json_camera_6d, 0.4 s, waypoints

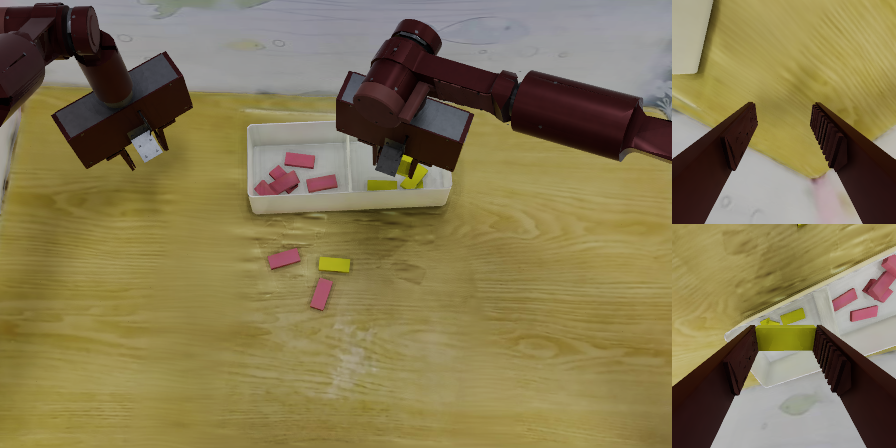R 82 -86 1118, 0 35 94, -93 -35 13, 44. L -269 -103 1140, -1 35 94, -82 53 -20, 45. Camera 1143, 0 -35 -94
{"right": {"position": [0.082, -0.086, 1.118], "rotation": [-0.370, 0.871, -0.324, -0.929, -0.348, 0.125], "gripper": 0.044}, "left": {"position": [-0.269, -0.103, 1.140], "rotation": [0.566, 0.775, -0.282, -0.824, 0.529, -0.202], "gripper": 0.045}}

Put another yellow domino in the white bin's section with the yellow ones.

{"right": {"position": [0.082, -0.102, 1.185], "rotation": [-0.356, 0.873, -0.333, -0.935, -0.333, 0.125], "gripper": 0.036}, "left": {"position": [-0.269, -0.103, 1.140], "rotation": [0.566, 0.774, -0.283, -0.824, 0.533, -0.190], "gripper": 0.045}}
